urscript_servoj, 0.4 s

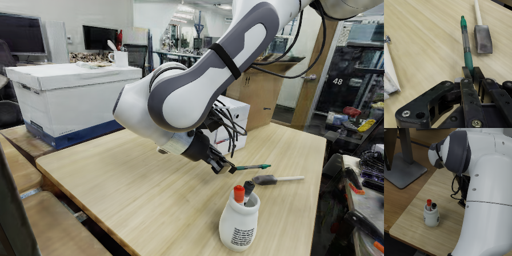R joints 13 53 16 -85 -26 80 -5, 445 126 35, -59 -59 -54, -71 71 0, 10. Camera 323 600 345, 44 -81 -39, -85 -51 10
servoj([0.2216, 0.9269, 0.2878, -1.4909, -0.4595, 1.4022, -0.0786])
rq_move(227)

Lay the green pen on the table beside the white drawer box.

servoj([0.2294, 0.9667, 0.2787, -1.4583, -0.4628, 1.4108, -0.0853])
rq_move(185)
